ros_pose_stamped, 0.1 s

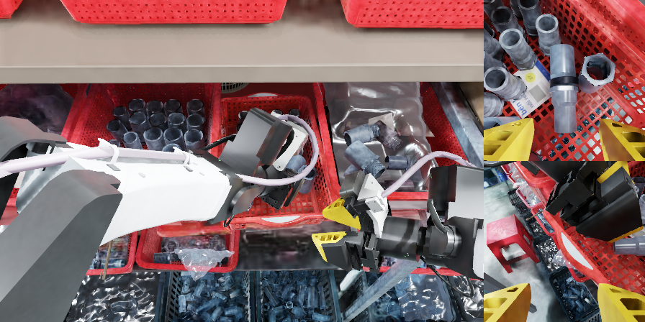R 278 -139 126, 38 81 -45, 87 -48 -12, 46. L 396 -76 97, 54 -41 -73, -60 -80 1, 47. Camera 52 -5 617, 58 -1 -81, -1 -100 0
right_pose: {position: {x: 0.2782, y: -0.1389, z: 0.1257}, orientation: {x: -0.749, y: -0.407, z: -0.421, w: 0.311}}
right_gripper: {position: 0.0459}
left_pose: {position: {x: 0.3960, y: -0.0760, z: 0.0967}, orientation: {x: 0.883, y: -0.292, z: 0.348, w: 0.119}}
left_gripper: {position: 0.0469}

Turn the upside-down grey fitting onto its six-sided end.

right_pose: {position: {x: 0.2781, y: -0.1388, z: 0.1258}, orientation: {x: -0.748, y: -0.407, z: -0.422, w: 0.312}}
right_gripper: {position: 0.0460}
left_pose: {position: {x: 0.4049, y: -0.0923, z: 0.0988}, orientation: {x: 0.830, y: -0.404, z: 0.346, w: 0.166}}
left_gripper: {position: 0.0467}
